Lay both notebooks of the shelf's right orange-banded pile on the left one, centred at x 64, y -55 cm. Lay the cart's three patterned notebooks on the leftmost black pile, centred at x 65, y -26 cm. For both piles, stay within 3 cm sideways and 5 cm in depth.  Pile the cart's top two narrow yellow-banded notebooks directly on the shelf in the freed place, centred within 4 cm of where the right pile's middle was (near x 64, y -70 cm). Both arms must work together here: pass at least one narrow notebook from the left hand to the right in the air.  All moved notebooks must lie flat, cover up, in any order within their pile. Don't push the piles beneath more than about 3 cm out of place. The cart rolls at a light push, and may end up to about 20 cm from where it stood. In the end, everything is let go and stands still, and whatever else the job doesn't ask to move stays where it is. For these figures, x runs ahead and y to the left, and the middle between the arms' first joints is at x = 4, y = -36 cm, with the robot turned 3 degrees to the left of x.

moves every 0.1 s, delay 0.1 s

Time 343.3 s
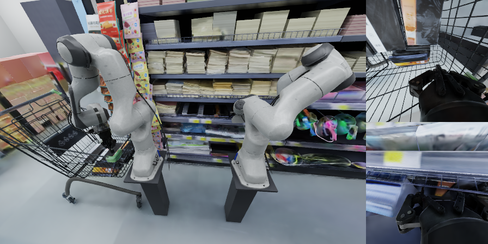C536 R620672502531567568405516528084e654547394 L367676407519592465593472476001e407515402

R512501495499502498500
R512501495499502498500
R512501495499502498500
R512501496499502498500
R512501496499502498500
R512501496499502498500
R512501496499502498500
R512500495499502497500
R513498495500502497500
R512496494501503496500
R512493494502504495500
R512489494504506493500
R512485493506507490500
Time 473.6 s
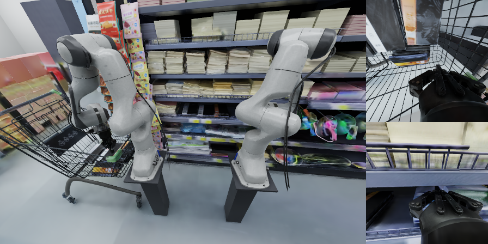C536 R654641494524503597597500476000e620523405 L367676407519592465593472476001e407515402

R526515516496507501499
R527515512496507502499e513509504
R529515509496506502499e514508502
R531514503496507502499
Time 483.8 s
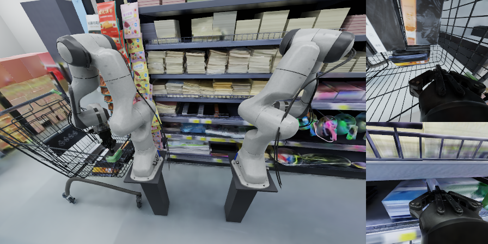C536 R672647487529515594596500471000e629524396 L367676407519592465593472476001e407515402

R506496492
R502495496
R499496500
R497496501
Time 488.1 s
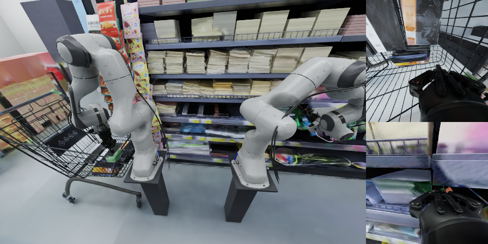C536 R731649475502506600600501498000e657551392 L367676407519592465593472476001e407515402

R510516528
R511516526
R509515525
R506516526
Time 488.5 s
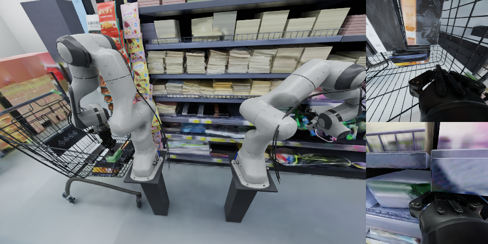C536 R733649481501506600600501499000e657553394 L367676407519592465593472476001e407515402

R503516522
R500516516
R499516510
R497515506
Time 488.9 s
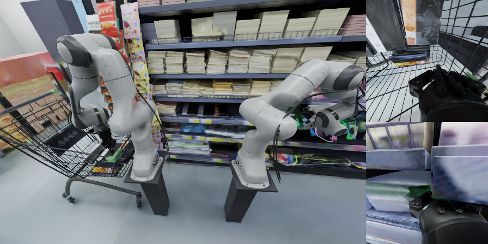C536 R733649484501506600600501499000e657554395 L367676407519592465593472476001e407515402

R494515504
R492515502
R490515501
R488515499498502499499
R487514498498502499499
R485513497498502499499
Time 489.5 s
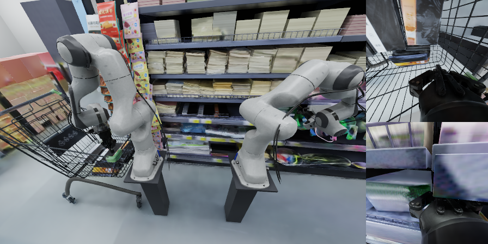C536 R732650484502506600600502498000e657554395 L367676407519592465593472476001e407515402

R484512496498502498499
R484511495498502498499
R484510495499502498499
R484509494499502497499
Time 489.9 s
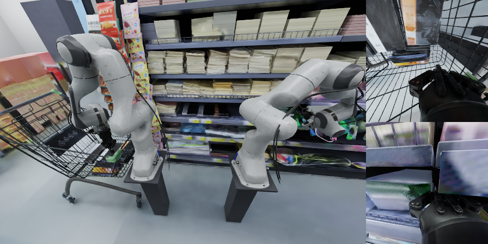C536 R730651483503506600600503497000e657552395 L367676407519592465593472476001e407515402

R484509494499502497499
R484508494499502497499
R484508494499502498499
R484507494499502498499
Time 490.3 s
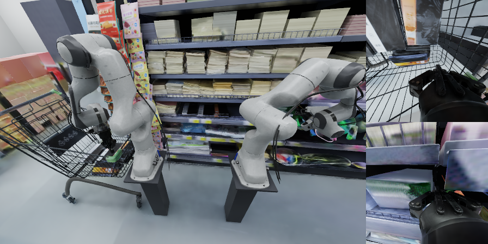C536 R728651481503507600600503496000e656551395 L367676407519592465593472476001e407515402

R485507494499502498499
R485506493499502497499
R485506493499502497499
R485506493500502497499
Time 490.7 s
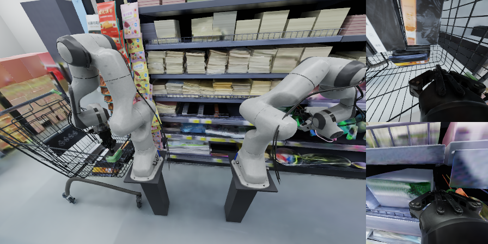C536 R725652480504507600600503496000e655549394 L367676407519592465593472476001e407515402

R485506493500501497499
R485506494
R484505494e496494502
R484505494500501498499e496494502
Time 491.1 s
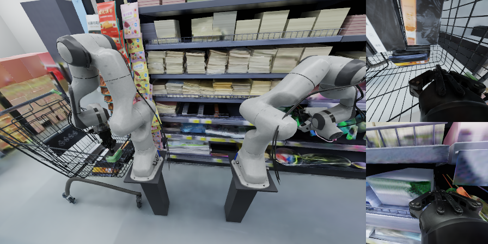C536 R724652478505507600600502495000e655548394 L367676407519592465593472476001e407515402

R486505495
R488505497
R489505499500501497499
R490505501500501497499
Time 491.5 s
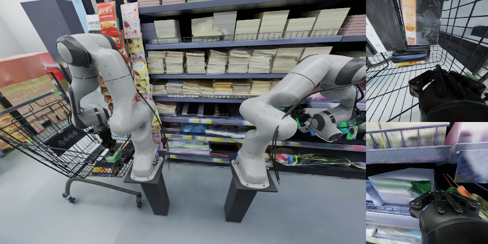C536 R722652476506507600600502494000e654547393 L367676407519592465593472476001e407515402

R491505502
R493504503
R495503503
R498501503
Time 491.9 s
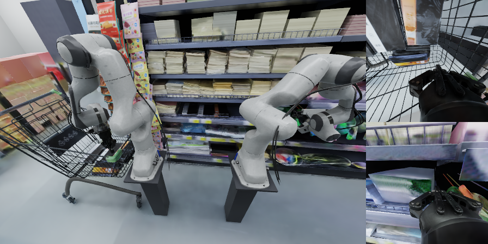C536 R720653476507507600600501493000e654547394 L367676407519592465593472476001e407515402

R500501502
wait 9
R504500500
R508499499
R507498492
R507497484
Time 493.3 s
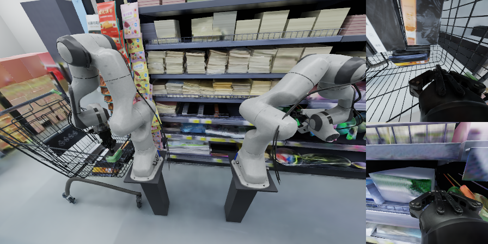C536 R720653477506507600600500494000e654547394 L367676407519592465593472476001e407515402

R498495474500502500499
R491492465499503500499
R476489469499505500499
R465485477499506500499
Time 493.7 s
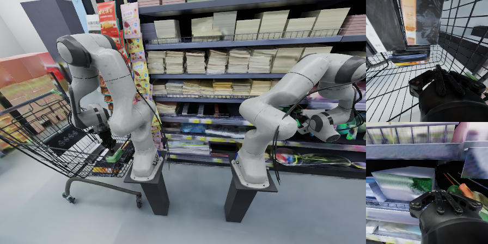C536 R716653472508509599600501492000e651543393 L367676407519592465593472476001e407515402

R457482485499507500499
R469483489499507500499
R467485492498507500499
R467486493497508500499
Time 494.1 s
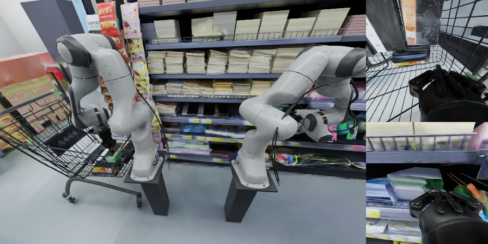C536 R705650472510508599599501490000e647537392 L367676407519592465593472476001e407515402

R462488494496509499499
R472491493496508499499
R470490494496508500499
R470489494495508500499
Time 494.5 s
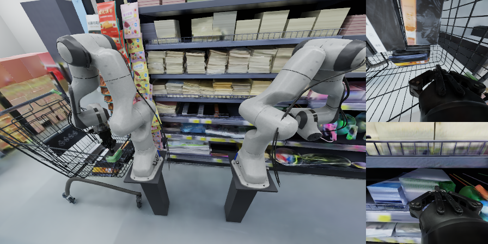C536 R693648474515509598599501485000e640531393 L367676407519592465593472476001e407515402

R465489495495509500499
R474490494496508499499
R471491494496507499499
R470492494497507499499
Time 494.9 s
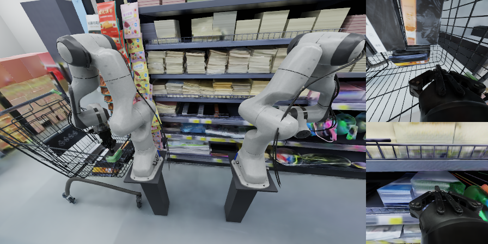C536 R682646475520511597598501479000e634526393 L367676407519592465593472476001e407515402

R467493495497508500499
R462494499497507500499
R460494501497506499499
R471494500498505499499
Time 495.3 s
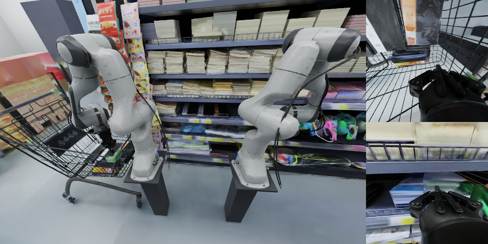C536 R667646477525513596597501475000e627522394 L367676407519592465593472476001e407515402

R473494504498505499499
R474494509499505499499
R482494507499505499499
R492495512500503499499
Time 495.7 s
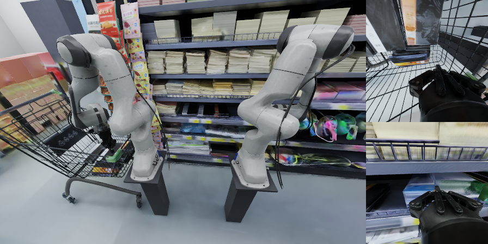C536 R658646481527514595596501473000e624520395 L367676407519592465593472476001e407515402

R505496515500503499499
R513497519500503499499
R516499525500503499499
R516502526
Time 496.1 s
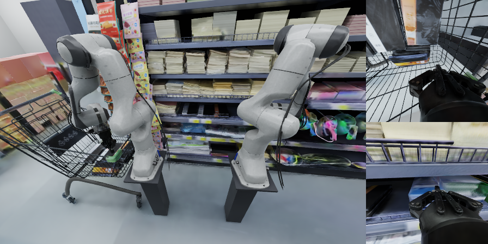C536 R656644485528513595596500472000e622520397 L367676407519592465593472476001e407515402

R516505525
R516508523498502500499
R517508522498503501499
R519508519498503501499
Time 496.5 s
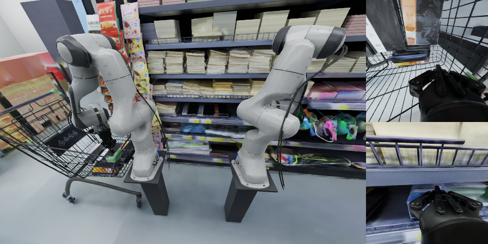C536 R657644492528513595596500472000e622521399 L367676407519592465593472476001e407515402

R520508517498503501499
R521507512
R521507507
R520506502
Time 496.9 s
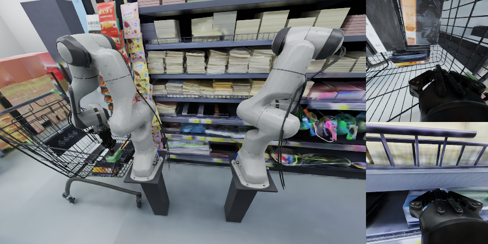C536 R659645495528513595596500472000e623522401 L367676407519592465593472476001e407515402

R520506498
R520506495
R521505493
R521505492
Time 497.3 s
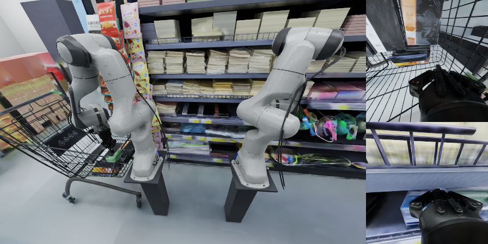C536 R661645495529514595596500471000e624522401 L367676407519592465593472476001e407515402

R521504492
R520504491
R520504491e513503492
R519503490e513503491
